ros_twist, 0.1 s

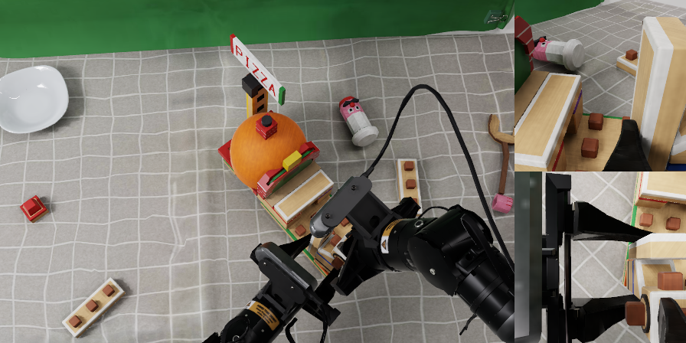R 298 -96 161, 28 26 -92, 69 -72 1, 13. L 309 -70 87, 68 -69 -25, -72 -70 -1, 47. Camera 94 41 929, 38 -3 -92, -7 -100 0

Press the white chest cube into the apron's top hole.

right_twist: {linear: {x: 0.000, y: 0.001, z: -0.004}, angular: {x: 0.00, y: 0.00, z: 0.00}}
right_gripper: {position: 0.000}
left_twist: {linear: {x: 0.000, y: 0.000, z: 0.000}, angular: {x: 0.00, y: 0.00, z: 0.00}}
left_gripper: {position: 0.034}
